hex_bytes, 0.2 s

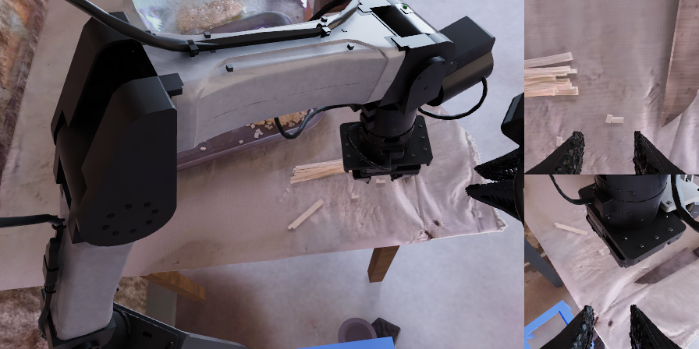R 163 392 170, -66 63 41, 54 1 84, 25. L 77 504 244, 2 100 1, 100 -2 -1, 34. Camera 536, -16 88 45, 98 18 0

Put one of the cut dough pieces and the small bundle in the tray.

800800800800800800B907F27FD8087FA7FA809A0A
